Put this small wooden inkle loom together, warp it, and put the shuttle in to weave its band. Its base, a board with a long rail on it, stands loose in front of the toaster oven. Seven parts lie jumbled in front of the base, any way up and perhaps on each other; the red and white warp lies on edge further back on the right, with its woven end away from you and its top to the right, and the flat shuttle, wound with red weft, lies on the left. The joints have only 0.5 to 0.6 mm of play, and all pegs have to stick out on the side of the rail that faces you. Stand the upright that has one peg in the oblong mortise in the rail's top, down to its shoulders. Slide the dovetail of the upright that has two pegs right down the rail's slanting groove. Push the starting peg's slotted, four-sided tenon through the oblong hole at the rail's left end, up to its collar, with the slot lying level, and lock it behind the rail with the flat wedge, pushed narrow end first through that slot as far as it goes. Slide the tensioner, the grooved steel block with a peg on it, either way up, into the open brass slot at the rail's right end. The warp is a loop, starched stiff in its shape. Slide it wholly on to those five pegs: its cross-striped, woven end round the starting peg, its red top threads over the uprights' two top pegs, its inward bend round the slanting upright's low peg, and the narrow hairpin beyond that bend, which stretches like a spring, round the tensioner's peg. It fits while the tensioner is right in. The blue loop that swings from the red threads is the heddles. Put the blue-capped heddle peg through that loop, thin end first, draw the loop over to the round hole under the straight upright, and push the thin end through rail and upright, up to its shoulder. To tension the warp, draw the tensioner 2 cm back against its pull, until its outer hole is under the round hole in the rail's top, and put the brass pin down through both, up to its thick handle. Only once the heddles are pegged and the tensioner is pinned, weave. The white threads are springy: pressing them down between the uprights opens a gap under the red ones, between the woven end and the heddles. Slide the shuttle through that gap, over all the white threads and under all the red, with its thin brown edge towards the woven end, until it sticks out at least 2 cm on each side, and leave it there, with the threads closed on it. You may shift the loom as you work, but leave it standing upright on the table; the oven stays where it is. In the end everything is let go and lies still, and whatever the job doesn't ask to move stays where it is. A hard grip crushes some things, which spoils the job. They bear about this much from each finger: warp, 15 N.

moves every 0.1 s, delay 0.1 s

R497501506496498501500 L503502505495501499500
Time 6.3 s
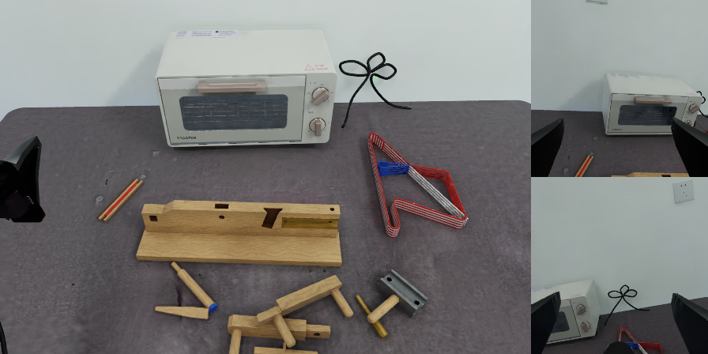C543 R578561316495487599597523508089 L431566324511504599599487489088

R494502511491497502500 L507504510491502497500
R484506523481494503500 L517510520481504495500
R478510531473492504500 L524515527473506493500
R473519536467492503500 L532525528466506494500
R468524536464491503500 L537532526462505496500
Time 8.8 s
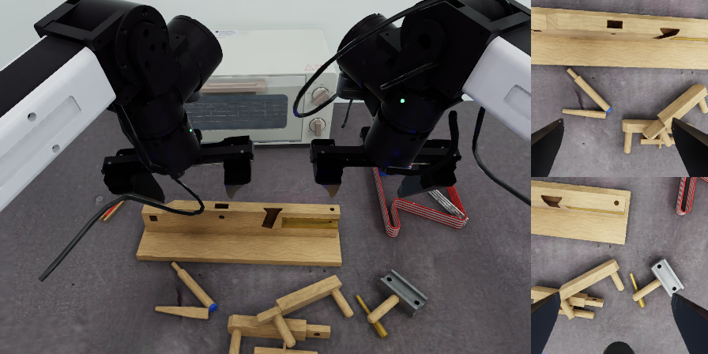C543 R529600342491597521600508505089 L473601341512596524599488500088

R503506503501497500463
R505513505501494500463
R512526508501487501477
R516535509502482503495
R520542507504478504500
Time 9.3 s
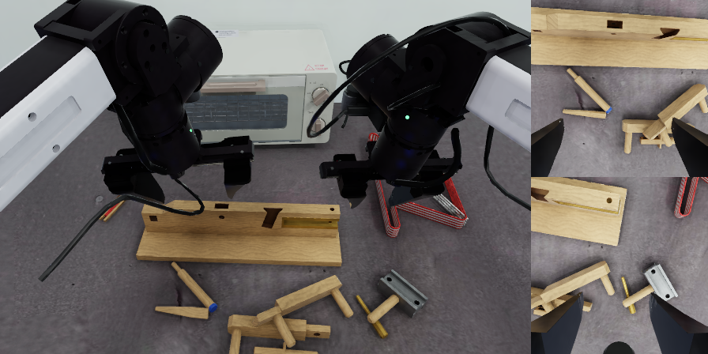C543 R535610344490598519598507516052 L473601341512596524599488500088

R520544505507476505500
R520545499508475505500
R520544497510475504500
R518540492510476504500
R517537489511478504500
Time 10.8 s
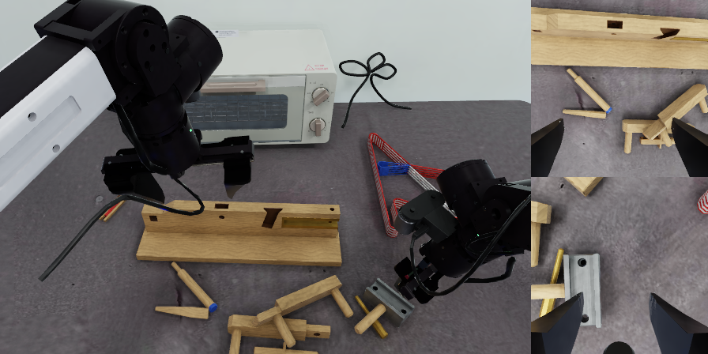C543 R551642338472593524578507563052 L473601341512596524599488500088

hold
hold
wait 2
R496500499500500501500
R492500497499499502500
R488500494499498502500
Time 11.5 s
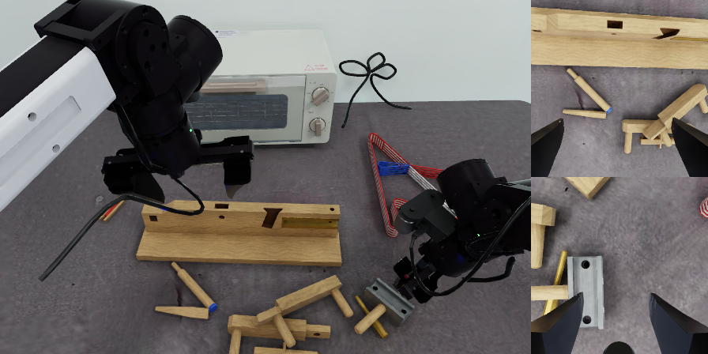C543 R550642338471593524577508563052 L473601341512596524599488500088

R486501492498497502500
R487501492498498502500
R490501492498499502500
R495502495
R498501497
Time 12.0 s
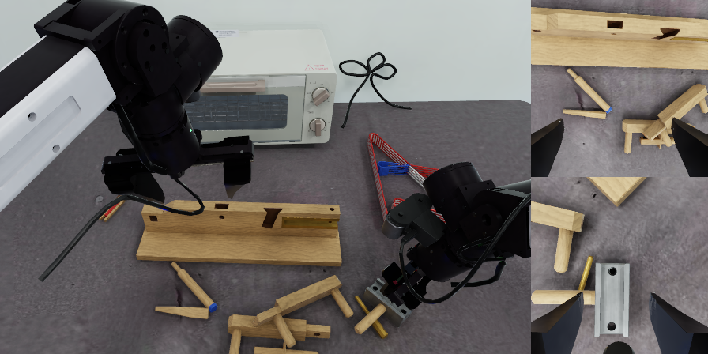C543 R545641335467592521574511566052 L473601341512596524599488500088

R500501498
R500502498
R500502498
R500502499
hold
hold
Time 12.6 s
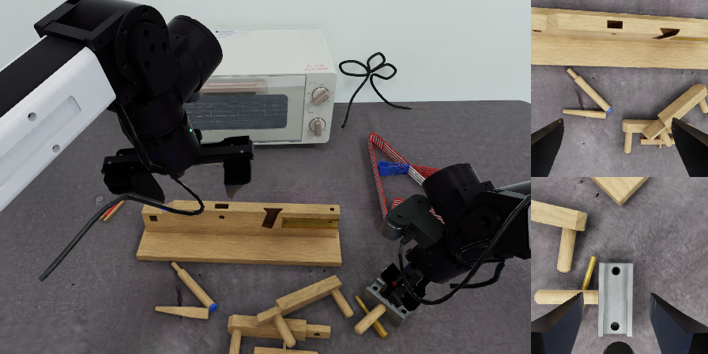C543 R545642335467592521574512566052 L473601341512596524599488500088

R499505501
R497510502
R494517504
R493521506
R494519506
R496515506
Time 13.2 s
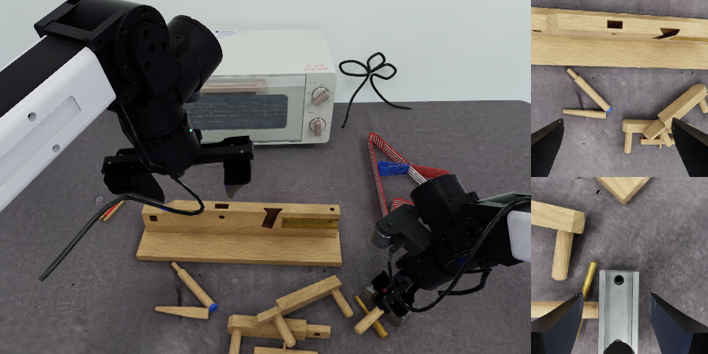C543 R542649336466592520574513566052 L473601341512596524599488500088

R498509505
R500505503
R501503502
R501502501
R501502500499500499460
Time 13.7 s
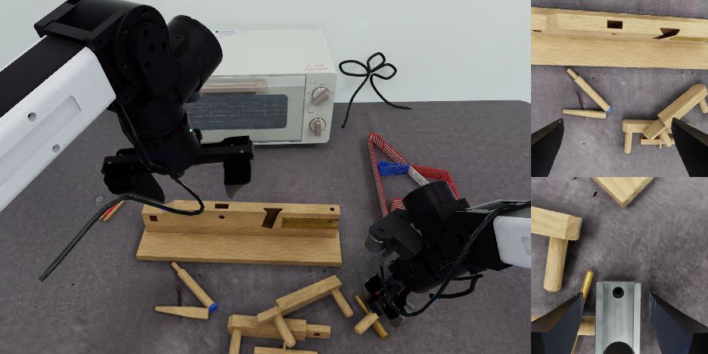C543 R541651337466592521574512566052 L473601341512596524599488500088

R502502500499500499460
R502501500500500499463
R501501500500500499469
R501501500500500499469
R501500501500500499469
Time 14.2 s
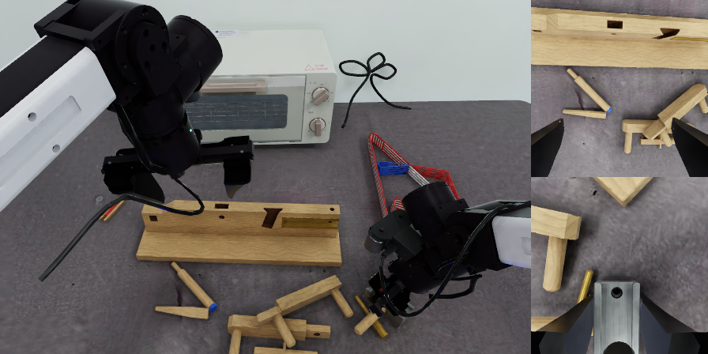C543 R541651337467592520574512566033 L473601341512596524599488500088

hold
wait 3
R501497500
R500494500
R500482499
R498470501
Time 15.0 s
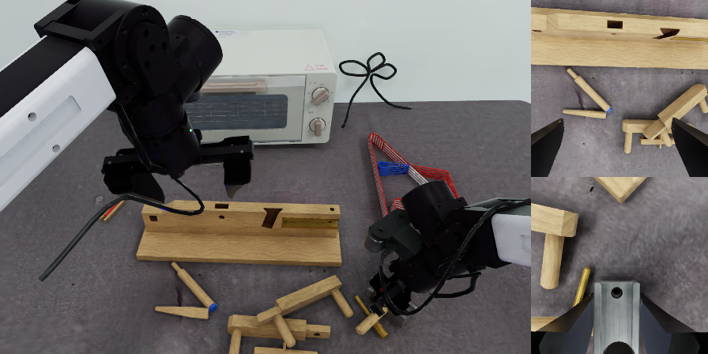C543 R542651336469593519575512566033 L473601341512596524599488500088

R497469502
R497475500
R498486498
R498492500
R497496501
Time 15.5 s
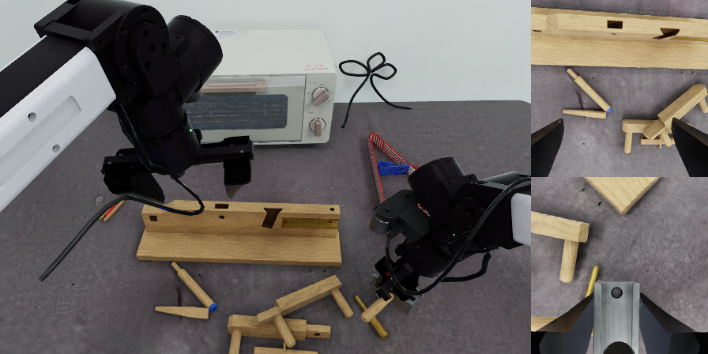C543 R542642336469593519575511566033 L473601341512596524599488500088

R497496502
R497495502
R497495502
R497496502
R497497502
R498498501
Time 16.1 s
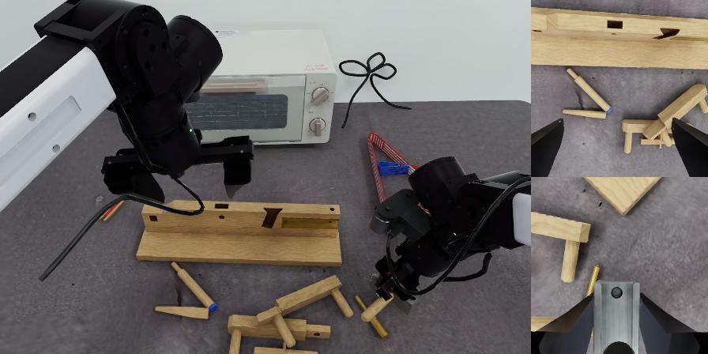C543 R542641336468593520574511566033 L473601341512596524599488500088

R499498501
R499499500
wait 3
R498499506500496500490
R497497512501492499490
R495496525501482497490
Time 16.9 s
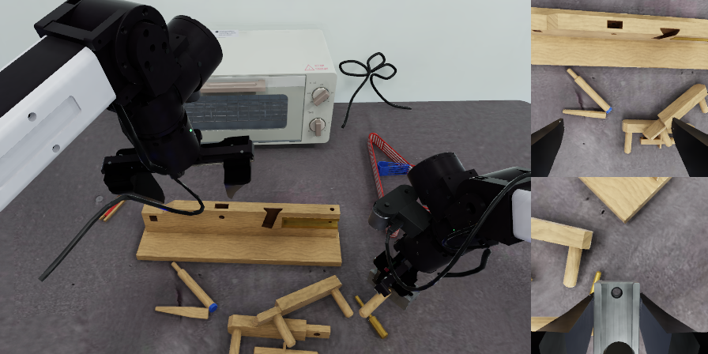C543 R540639338467592520572511568033 L473601341512596524599488500088

R494497533501474495490
R493500539503467496490
R494503539503464496490
R496508537503464497490
R496512533503465498490
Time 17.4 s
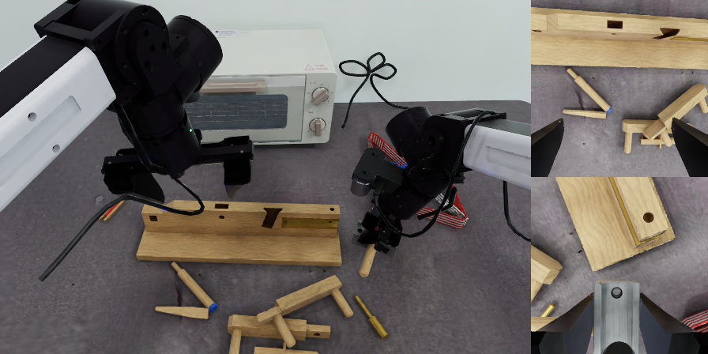C543 R536638358464593511537504593033 L473601341512596524599488500088

R496512521501473500490
R495511512500480500490
R495507502499489500490
R496505498498495500490
R497504496497498501490
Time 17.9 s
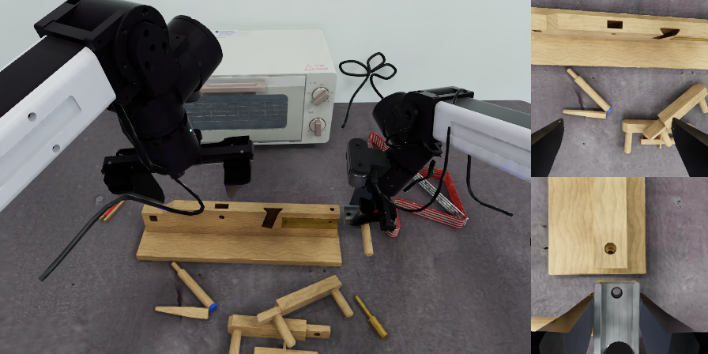C543 R533641368462593504506498600033 L473601341512596524599488500088

R498504496497499501490
R499505495497499500490
R500505496
R500505496
R500505496
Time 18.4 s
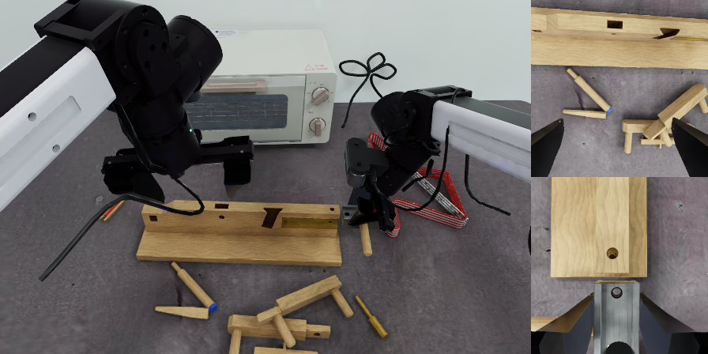C543 R533641368462593503505499600033 L473601341512596524599488500088

R500504497
R500502498
hold
hold
hold
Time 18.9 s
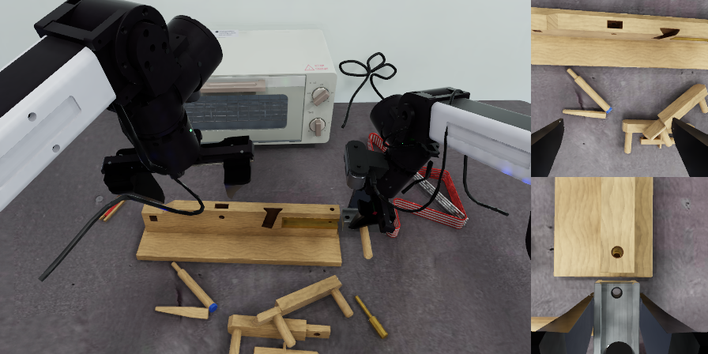C543 R533641367462593501505501600033 L473601341512596524599488500088

hold
R498500500
R496500500
R495500501
R494499501
R494499501
R495500501
R495500501
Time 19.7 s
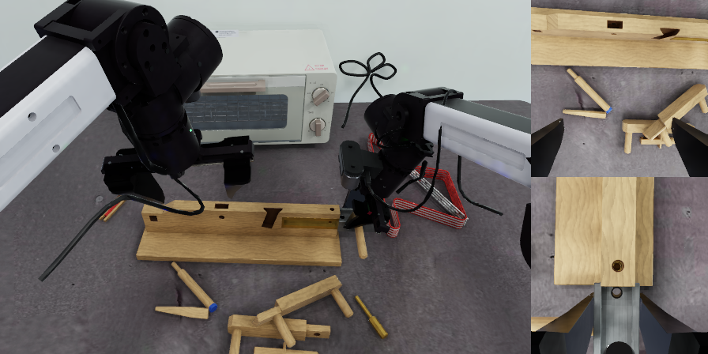C543 R530641367462593501504501600033 L473601341512596524599488500088

R495500500
R497500500
hold
hold
hold
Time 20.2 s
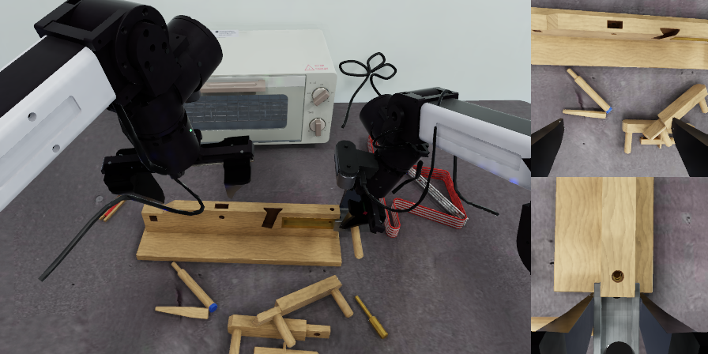C543 R529641367462592501504501600033 L473601341512596524599488500088

R497500500
R496500501
R491500501
R488500501
R483500501
R481500502
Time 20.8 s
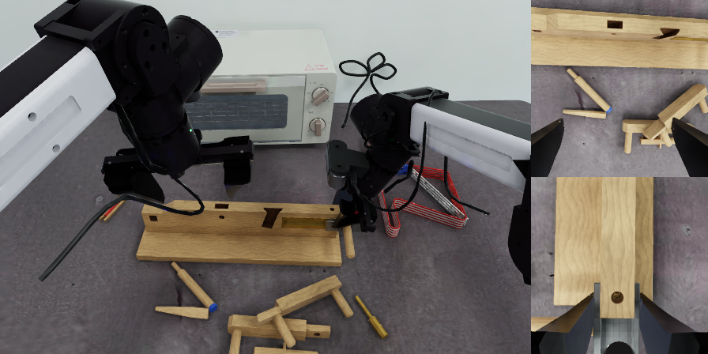C543 R525641367462592500504501600033 L473601341512596524599488500088

R480500502
R480500502
R481500502
R482500502
R488501501
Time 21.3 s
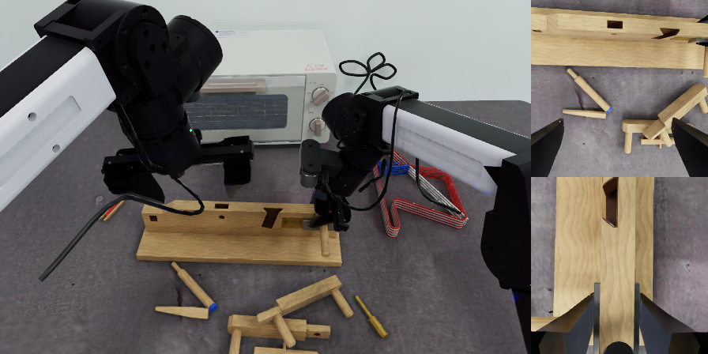C543 R515641367462592500504501600033 L473601341512596524599488500088

R491501501
R492500501
R491500501
R492501501
R495501501
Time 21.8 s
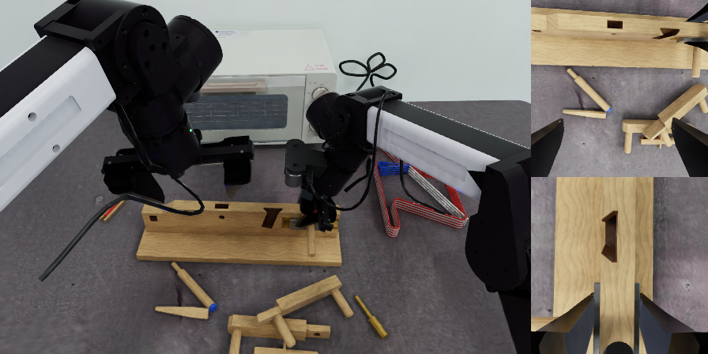C543 R509641368462592500504501600033 L473601341512596524599488500088

R495500501
R494501501
R494501501
R498501501
hold
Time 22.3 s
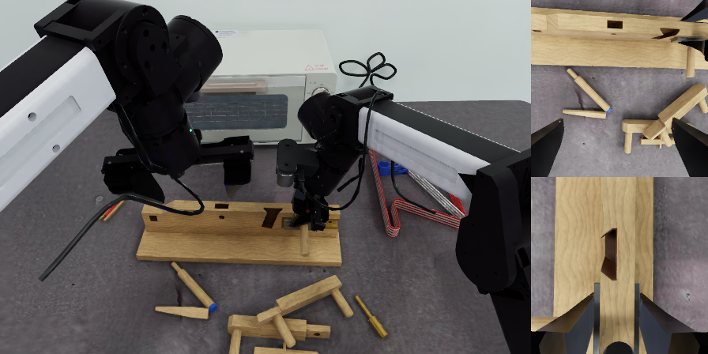C543 R507641368463593500504501600033 L473601341512596524599488500088

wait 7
R499500500500500501514
R500500500500500500513
R500500500500500500511
R503500498
R506493499 L506505500500504502460
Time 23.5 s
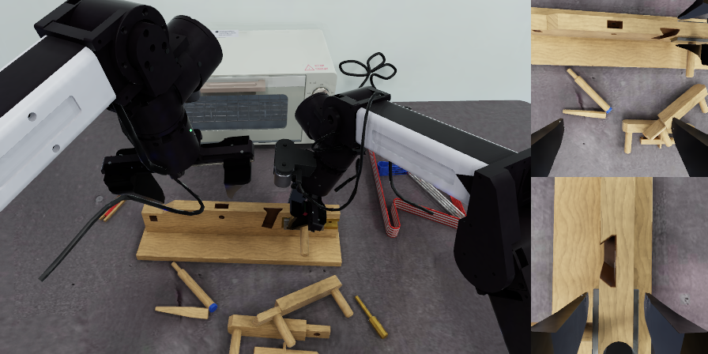C543 R506641368462593501504501600044 L473601341512596524599488500088

R508488499 L512510500500509504460
R510482499 L525522498499519508463
R512477498 L534531496499527512482
R510478498 L541538492499533514493
R507483498 L541540489499535515500
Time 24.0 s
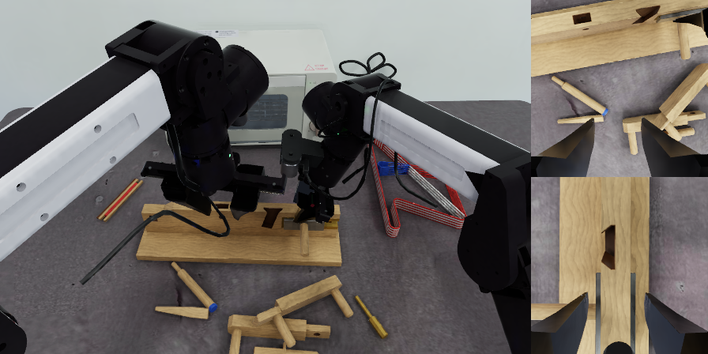C543 R509636368463593500505502600044 L483610340506598519597499474038

R509486501500501500500 L540540486499535515500
R513485505 L538541483498535515500
R523479511500504500500 L535539481498534514500
R532477513499507500500 L532538480498533513500
R529482509498507499500 L523527484499525510500
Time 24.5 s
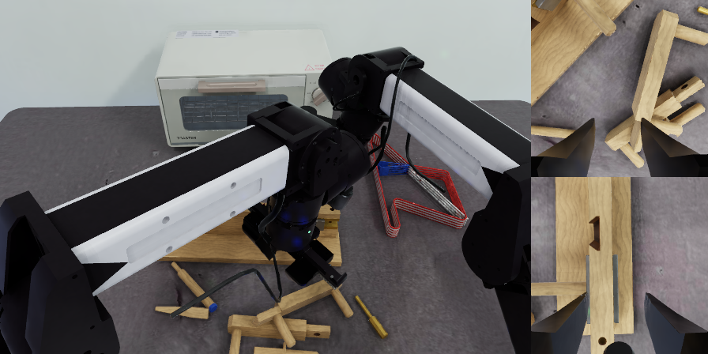C543 R517626373462592504511500599044 L504631332491598515562517423037

R521487504498505499500 L515520488499517507500
R510495498 L506510495500508503500
R504499497 L501504499500503501500
R502500498 L500502499
R502500499
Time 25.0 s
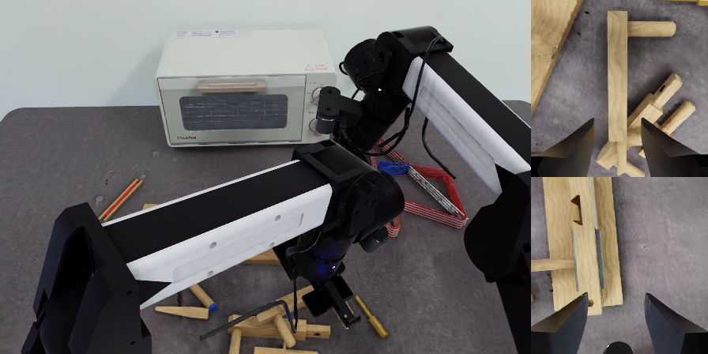C543 R522623374463593505515501599044 L508636329488598516549520415037

R502500499
R502500499
hold
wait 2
L500505500
L499510502
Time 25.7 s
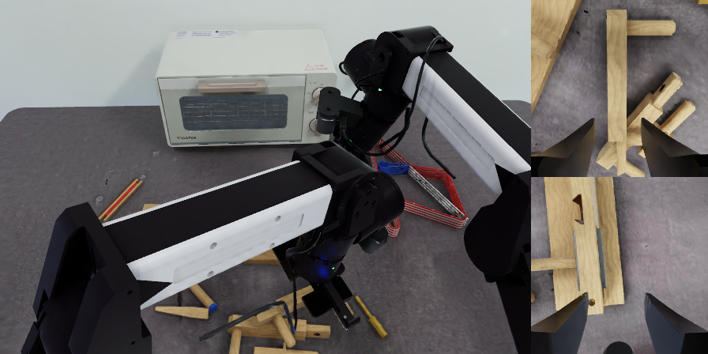C543 R522623374463593504515502599044 L508636329488598516548520415037

L498516504
L497520505500500500500
L498518505
L499515505
L500510504
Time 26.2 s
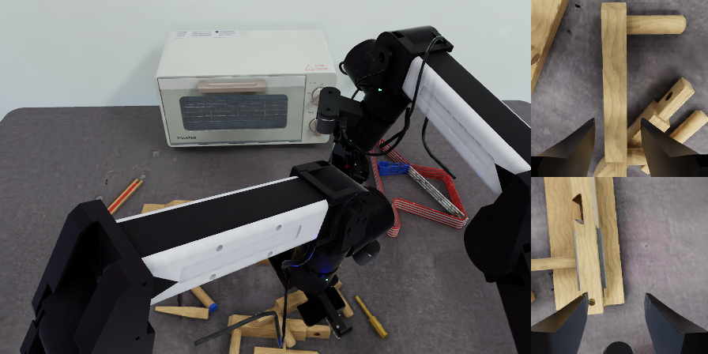C543 R522623374463593504515502599044 L507644330487598516548520414037

L499506503
L500503502
L499502501
L499501501500499500463
L499501501500499501463
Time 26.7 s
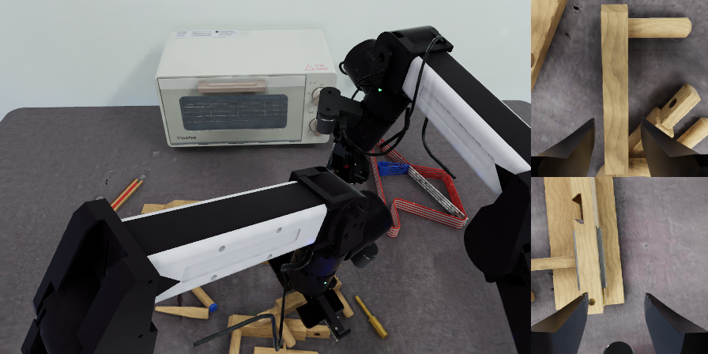C543 R522623374463593504515502599044 L507646330488598516548520414022

L499501501500499500479
L500501500500500500484
L500501500500500500484
L500501500500500500484
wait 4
L500497500
L500494500
L500482500
L500470500
L499470500
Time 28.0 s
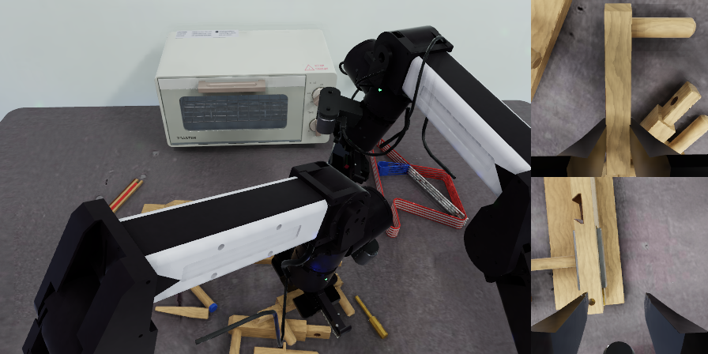C543 R522623374463593504515502599044 L507641331488598516548520415018

L497476498
L497486498
L498492498
L498495499
L499495500
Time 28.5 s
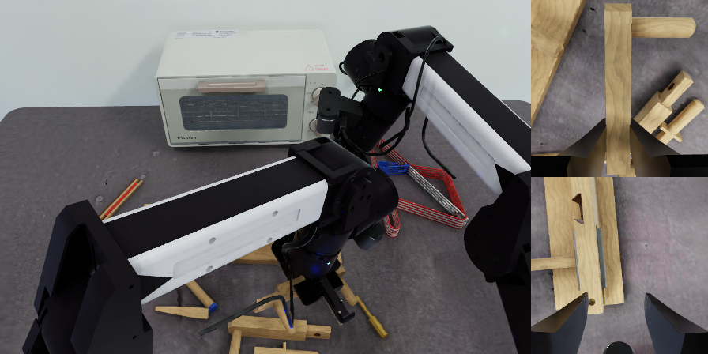C543 R522623374463593504515502599044 L507636331487598516548520414018

L500495500
L500495500
L500496500
L499498500
hold
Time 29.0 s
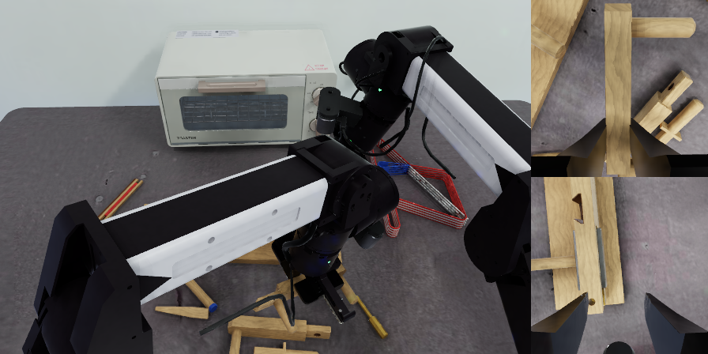C543 R522623374463593504515502599045 L507635331487598516548520415018

hold
hold
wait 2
R506500503500501500500 L502501502499499496490
R511500505500502500500 L504503504497499491490
R522501510500505500500 L510503509494499479490
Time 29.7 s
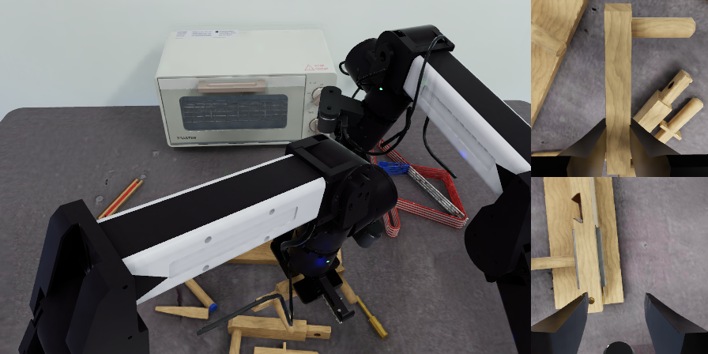C543 R523622375463593505516501599045 L507635331489598515549518415018

R530503512499507500500 L514502514493499470490
R527503510499507500500 L517494518495501464490
R519503507499505500500 L518488520498504461490
R505501498499500503492 L515479518502507459490
R497500490499497505492 L512473518505509459490
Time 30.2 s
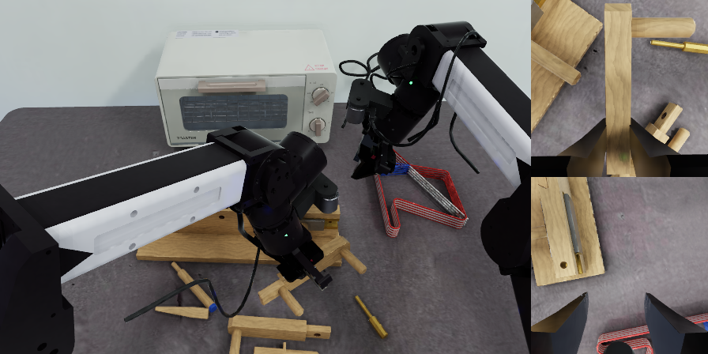C543 R534623379464593507525502597043 L509635337536593508552487416018

R490497476498494511495 L505466517509511460490
R486494465499491516500 L500463516512512460490
R484494456499489520500 L493467519516513463490
R484496453500489522500 L488470522518514466490
R475489462500489526500 L488478518516512475490
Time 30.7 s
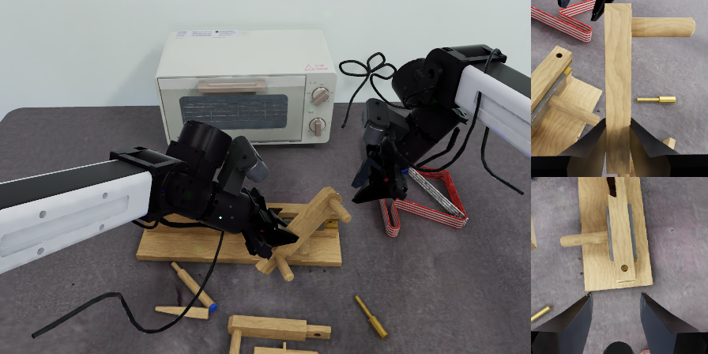C543 R531623363447584496513512598037 L505623346582556512530477407018

R467480473500488530500 L491484513513509482490
R461469486500487533500 L498492504508506491490
R460463493500487534500 L501496500504504495490
R469468497500491528500 L503497498502503497490
R479477498499494520500 L502497499502503498490
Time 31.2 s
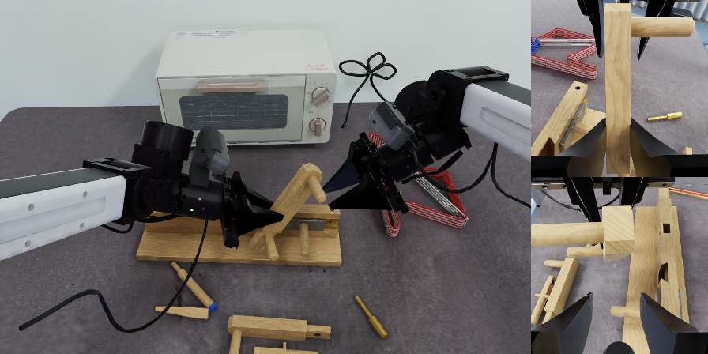C543 R517611353414548482487514598037 L501618351591539512519486403018

R490487499499497510500 L502498499501502498490
R495494498499498505500 L502498499
R498498498 L502498500
R499498499
R499499499
